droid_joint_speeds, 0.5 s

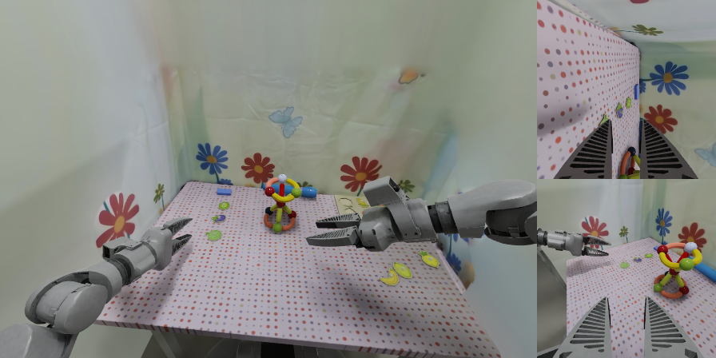R joints -91 -56 22 -140 49 -53 39, 269 -97 183, 38 74 -55, 86 -50 -8, 59. L joints 99 2 -26 -129 -112 32 39, 368 277 95, 89 -22 -41, 39 -10 91, 47. Base. Camera -116 25 587, 84 0 -54, 0 -100 0

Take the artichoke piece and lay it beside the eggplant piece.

done
